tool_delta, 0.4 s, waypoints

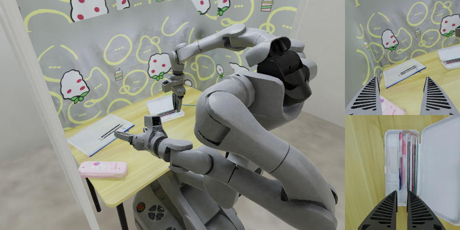R 28 729 1133, 0 100 0, -49 0 87, 26. L -174 561 697, -59 34 73, 81 28 52, 119. Camera 765, 0 56 83, 100 0 0

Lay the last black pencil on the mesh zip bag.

R493514507500500501485 L500500500500500500499
